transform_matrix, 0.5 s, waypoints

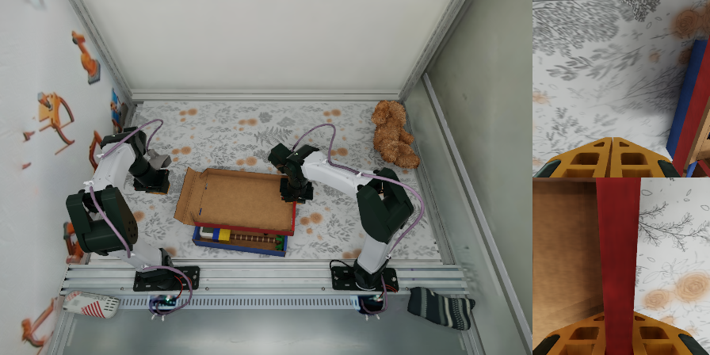R 236 -97 75, 0 -2 -100, -10 -99 2, 8. L 251 330 108, -4 -20 -98, -7 -98 20, 0. Camera -179 -1 946, 50 0 -87, 0 -100 0
right matrix: 0.995 -0.104 0.005 0.236 -0.104 -0.994 -0.020 -0.097 0.007 0.020 -1.000 0.075; gripper: 0.008
left matrix: 0.996 -0.072 -0.044 0.251 -0.079 -0.976 -0.201 0.330 -0.029 0.204 -0.979 0.108; gripper: 0.000

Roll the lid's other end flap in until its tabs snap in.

right matrix: 0.993 -0.118 0.005 0.237 -0.118 -0.993 -0.020 -0.097 0.008 0.020 -1.000 0.075; gripper: 0.000
left matrix: 0.995 -0.100 -0.026 0.263 -0.103 -0.936 -0.337 0.320 0.010 0.338 -0.941 0.078
